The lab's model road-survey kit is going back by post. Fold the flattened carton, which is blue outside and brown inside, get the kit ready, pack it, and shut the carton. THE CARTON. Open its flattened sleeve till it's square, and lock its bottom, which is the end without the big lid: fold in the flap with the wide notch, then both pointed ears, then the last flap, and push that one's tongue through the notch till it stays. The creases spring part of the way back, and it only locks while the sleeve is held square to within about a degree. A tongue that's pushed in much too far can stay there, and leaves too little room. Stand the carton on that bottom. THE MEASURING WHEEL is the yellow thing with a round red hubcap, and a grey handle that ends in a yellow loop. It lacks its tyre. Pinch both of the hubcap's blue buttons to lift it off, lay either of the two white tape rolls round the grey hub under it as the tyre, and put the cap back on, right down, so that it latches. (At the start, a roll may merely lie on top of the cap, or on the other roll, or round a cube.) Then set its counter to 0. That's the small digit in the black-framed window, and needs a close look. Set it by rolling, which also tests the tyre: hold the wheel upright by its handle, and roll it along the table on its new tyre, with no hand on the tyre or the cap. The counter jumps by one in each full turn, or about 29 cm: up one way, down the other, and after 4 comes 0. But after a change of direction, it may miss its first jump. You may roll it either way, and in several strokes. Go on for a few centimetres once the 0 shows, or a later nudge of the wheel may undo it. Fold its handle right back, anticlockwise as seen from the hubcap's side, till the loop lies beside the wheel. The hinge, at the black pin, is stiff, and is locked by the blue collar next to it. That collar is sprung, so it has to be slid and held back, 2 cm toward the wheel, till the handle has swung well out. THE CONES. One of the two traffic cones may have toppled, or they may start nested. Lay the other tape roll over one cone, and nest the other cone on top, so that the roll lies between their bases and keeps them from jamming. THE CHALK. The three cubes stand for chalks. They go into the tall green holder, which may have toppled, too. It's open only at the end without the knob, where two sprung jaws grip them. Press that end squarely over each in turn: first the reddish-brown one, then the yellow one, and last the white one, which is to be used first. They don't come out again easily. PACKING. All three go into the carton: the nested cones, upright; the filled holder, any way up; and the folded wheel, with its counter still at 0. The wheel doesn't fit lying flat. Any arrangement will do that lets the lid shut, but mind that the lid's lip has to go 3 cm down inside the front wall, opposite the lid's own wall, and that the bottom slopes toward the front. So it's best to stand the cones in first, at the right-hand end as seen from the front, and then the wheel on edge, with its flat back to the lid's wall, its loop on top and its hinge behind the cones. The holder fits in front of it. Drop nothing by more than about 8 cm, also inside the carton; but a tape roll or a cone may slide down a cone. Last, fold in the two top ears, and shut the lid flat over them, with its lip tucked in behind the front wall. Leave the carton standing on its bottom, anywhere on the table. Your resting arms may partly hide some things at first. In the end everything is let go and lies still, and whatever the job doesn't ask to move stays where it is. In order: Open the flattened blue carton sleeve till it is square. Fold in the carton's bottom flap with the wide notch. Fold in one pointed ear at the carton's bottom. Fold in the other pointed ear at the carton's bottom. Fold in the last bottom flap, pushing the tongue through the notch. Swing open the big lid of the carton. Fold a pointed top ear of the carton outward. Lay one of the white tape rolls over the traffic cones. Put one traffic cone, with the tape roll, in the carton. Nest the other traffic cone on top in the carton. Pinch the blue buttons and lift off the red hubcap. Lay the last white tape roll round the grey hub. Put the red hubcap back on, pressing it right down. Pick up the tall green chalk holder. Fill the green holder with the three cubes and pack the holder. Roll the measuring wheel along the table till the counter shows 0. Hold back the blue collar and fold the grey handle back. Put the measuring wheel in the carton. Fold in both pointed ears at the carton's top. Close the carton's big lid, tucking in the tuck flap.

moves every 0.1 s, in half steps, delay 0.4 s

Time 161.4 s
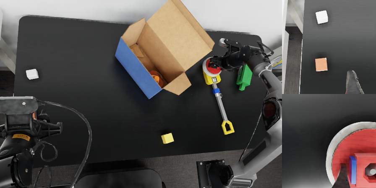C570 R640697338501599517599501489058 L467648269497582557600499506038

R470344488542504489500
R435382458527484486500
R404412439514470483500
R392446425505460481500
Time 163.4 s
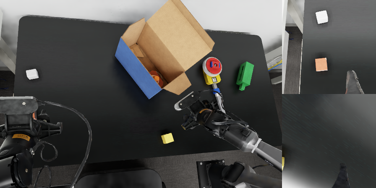C570 R593683279513594531574470560058 L467648269497582557600499506038

R488544381481536531500
R491522420488524523500
R486500460495514517500
R478486492501504514500
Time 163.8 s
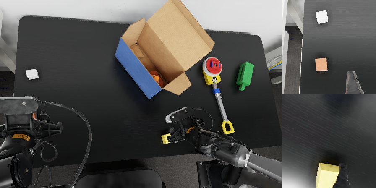C570 R584691267499596529589487545058 L467648269497582557600499506038

R477482498503500513500
R477482501503500513500
R479482499503500513500
R479482499503500513500
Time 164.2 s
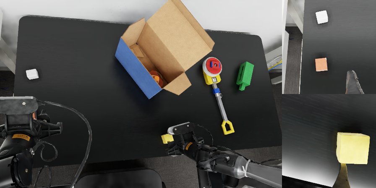C570 R585697255497597523594495532058 L467648269497582557600499506038

R479484499505498512500
R480484501503498510500
R480484501503498510500
R480484501503498510500
R480484501503498510500
R480484501503498510500
R480484501503498510500
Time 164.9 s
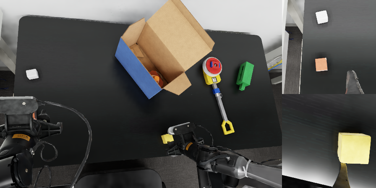C570 R585697255497597523595496532058 L467648269497582557600499506038

R480484501503498510500
R469502507504500515500
R463518512505502516500
R459524513507502518500
R466524515505500516500
R472520513505498512500
R478516511503498510500
R479510509502498509500
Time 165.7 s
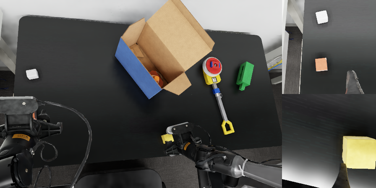C570 R583700255494597524595499530058 L467648269497582557600499506038

R481506508502498509500
R481506508504498507500
R482506507504498507500
R482506507504498507500
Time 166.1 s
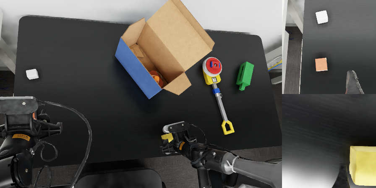C570 R582705257492597524595500530058 L467648269497582557600499506038

R483500504502498509500
R481494502502498509500
R483490501502498509500
R483490501502498506500
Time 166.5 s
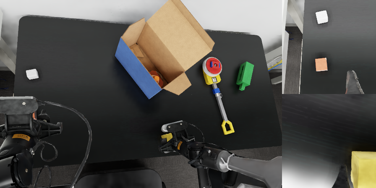C570 R581707258492597525595500530058 L467648269497582557600499506038

R484490503502498506500
R484490503502498506500
R481488502502498509500
R481488502502498509500
